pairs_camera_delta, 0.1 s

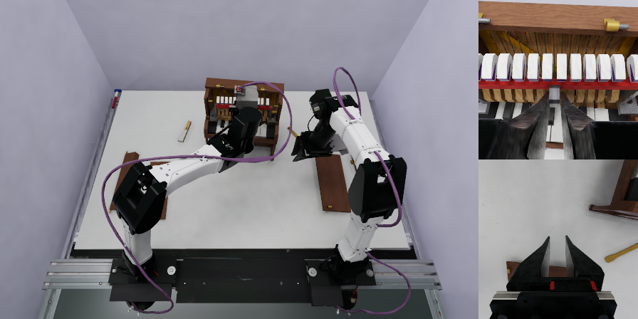R 190 -11 951, -17 52 84, -10 -86 51, 20. L 16 -157 930, 3 -76 65, 100 4 -1, 10. Camera 971, 1 -51 -86

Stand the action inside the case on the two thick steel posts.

R: position x=+0 y=+0 z=+0 grip=+1 | L: position x=+0 y=-3 z=+1 rotation rx=+0.4 ry=+0.4 rz=+0.3 grip=-10
